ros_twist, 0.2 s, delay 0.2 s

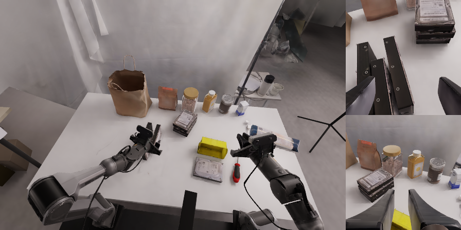R 250 -230 325, 91 27 -31, 29 -96 0, 16. L 310 147 155, 77 -27 -57, -39 -91 -10, 67. Camera -117 25 871, 64 3 -77, 8 -100 2

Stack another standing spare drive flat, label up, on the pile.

right_twist: {linear: {x: 0.000, y: 0.000, z: 0.000}, angular: {x: 0.00, y: 0.00, z: 0.00}}
right_gripper: {position: 0.016}
left_twist: {linear: {x: -0.090, y: 0.058, z: -0.134}, angular: {x: -0.26, y: 0.11, z: 0.28}}
left_gripper: {position: 0.056}
